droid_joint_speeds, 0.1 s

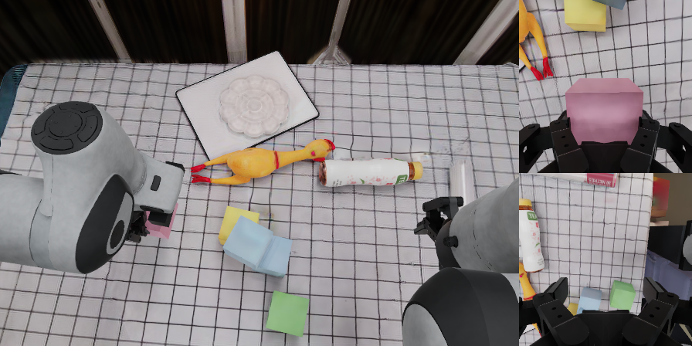R joints 1 -41 1 -153 0 112 44, 332 -238 327, 1 0 -100, -100 -4 -1, 85. L joints -2 -8 -5 -148 -1 140 47, 432 193 184, 1 1 -100, -99 16 -1, 61. Camera 250 -5 857, 36 0 -93, 3 -100 1

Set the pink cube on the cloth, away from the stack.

[0.00, 0.00, 0.00, 0.00, 0.00, 0.00, 0.00, 0.00, 0.20, 0.54, 0.18, 0.08, 0.09, 0.45, -0.08, 0.75]
